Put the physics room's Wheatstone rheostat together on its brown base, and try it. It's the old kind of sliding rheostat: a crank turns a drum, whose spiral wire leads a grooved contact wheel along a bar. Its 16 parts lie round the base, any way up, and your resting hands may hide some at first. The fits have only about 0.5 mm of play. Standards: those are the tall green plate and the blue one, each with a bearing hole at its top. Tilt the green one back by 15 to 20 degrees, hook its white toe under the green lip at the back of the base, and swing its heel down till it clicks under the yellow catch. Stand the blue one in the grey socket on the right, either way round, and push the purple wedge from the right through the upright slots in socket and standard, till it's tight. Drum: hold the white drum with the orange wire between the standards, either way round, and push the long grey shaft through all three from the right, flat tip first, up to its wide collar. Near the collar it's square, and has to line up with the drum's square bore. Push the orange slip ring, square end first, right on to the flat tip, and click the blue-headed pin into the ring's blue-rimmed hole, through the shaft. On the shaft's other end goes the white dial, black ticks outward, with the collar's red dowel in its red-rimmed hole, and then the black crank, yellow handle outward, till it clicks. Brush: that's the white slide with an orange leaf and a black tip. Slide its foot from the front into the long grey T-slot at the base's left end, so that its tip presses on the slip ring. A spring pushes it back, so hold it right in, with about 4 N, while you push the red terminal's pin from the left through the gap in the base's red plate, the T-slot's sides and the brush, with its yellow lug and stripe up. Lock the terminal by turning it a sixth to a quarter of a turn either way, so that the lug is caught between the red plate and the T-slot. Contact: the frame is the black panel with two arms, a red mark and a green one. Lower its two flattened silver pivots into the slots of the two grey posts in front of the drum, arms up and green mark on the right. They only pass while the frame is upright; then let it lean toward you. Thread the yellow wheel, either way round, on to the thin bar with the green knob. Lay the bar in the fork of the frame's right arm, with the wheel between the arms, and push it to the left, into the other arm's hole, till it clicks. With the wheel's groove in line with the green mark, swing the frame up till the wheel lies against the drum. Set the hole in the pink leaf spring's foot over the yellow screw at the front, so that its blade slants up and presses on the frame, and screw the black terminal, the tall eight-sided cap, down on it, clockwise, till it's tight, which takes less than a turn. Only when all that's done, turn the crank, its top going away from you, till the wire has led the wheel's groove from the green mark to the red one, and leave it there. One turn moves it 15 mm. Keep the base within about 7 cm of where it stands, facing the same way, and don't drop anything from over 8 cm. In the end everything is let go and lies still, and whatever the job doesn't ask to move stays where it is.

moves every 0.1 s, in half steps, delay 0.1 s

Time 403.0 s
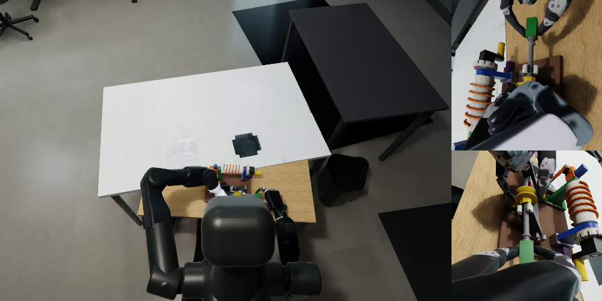C558 R537800371426557537503449586016e570807271 L515799372554559561504570429034e435726355

R482496502e470504502
R482496502e468504502
R479496502
R480496500
R487496502
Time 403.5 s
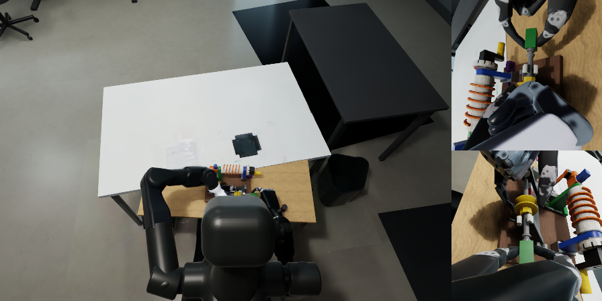C558 R533800371426557536503449586016e565808271 L515799372554559561504570429034e435726355

R487496502
R484496502
R484498502
R493498502
R496498502
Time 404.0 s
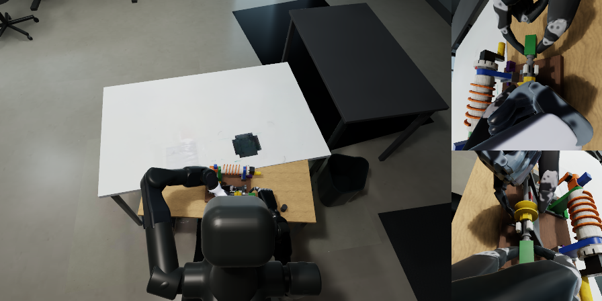C558 R530800371426557536503449586016e563808272 L515799372554558561504570429034e435726355

hold
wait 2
R496498502500504500490
R493498502
R492498500
R494500500
